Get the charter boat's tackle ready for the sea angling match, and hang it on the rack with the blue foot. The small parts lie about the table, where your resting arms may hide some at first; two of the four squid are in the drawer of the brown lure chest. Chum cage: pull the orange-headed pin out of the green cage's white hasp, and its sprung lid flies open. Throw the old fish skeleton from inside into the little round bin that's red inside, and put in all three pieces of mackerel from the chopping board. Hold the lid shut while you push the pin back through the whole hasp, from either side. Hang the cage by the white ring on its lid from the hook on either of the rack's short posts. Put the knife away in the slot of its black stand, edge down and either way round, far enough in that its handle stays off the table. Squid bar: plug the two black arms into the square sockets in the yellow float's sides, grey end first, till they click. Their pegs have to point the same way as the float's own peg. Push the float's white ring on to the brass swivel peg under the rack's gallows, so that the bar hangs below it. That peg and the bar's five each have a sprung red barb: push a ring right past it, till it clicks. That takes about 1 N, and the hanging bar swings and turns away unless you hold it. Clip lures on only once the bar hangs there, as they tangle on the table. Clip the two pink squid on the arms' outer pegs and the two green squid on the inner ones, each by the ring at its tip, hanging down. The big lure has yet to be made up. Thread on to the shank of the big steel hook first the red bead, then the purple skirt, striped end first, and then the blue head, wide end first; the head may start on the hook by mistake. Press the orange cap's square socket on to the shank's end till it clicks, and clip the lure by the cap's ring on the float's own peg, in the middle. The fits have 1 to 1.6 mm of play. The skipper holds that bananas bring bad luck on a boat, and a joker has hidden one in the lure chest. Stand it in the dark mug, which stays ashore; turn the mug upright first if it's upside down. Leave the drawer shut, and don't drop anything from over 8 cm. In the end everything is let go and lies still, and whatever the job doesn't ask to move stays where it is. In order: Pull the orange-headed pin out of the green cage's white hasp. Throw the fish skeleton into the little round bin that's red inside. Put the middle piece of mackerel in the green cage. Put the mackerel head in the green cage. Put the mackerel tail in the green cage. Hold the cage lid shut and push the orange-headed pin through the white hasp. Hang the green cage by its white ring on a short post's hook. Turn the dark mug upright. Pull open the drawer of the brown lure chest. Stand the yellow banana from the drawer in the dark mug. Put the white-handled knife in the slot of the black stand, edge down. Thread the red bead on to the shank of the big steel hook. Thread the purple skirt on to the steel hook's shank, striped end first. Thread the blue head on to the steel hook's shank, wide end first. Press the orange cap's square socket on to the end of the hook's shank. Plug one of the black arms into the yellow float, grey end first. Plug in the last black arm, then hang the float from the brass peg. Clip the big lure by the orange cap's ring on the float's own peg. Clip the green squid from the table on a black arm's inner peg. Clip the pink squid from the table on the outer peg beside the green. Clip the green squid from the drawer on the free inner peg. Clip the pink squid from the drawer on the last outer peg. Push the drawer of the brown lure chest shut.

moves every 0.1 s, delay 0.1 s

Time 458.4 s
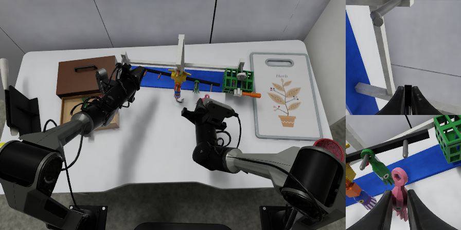C566 R516676336501539592589542481015 L466668366541529586508404528007

R507498503
R507498506
R507498508
R505498506
